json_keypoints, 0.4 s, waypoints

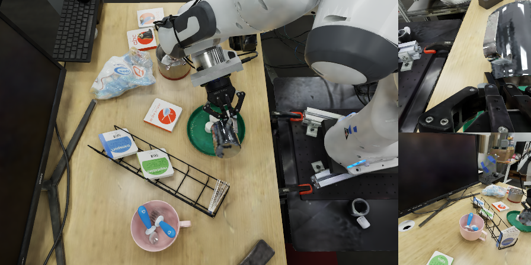R 355 -49 93, -34 78 -52, 94 25 -25, 7. Camera 454 275 851, 0 -37 -93, -100 1 0
{"arm": {"points": [396.3, -142.9, 155.3, 342.8, -52.1, 96.4, 367.7, -45.6, 89.9]}}

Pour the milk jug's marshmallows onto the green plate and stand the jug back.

{"arm": {"points": [398.4, -103.3, 204.3, 339.1, -44.6, 117.5, 357.1, -37.5, 112.3]}}
